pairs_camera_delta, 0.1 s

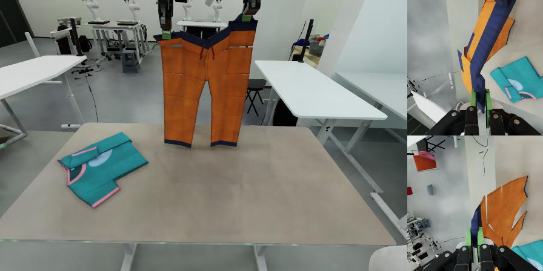R 116 -332 527, 4 26 96, -1 96 -26, 12. L -106 -285 527, -15 41 90, 4 91 -41, 12. Camera 578, 3 -79 -61

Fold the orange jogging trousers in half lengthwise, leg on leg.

R: position x=-1 y=-10 z=+21 rotation rx=+2.5 ry=-2.7 rz=+2.3 grip=-12 | L: position x=-7 y=-29 z=+17 rotation rx=+5.7 ry=-2.4 rz=+2.8 grip=-12
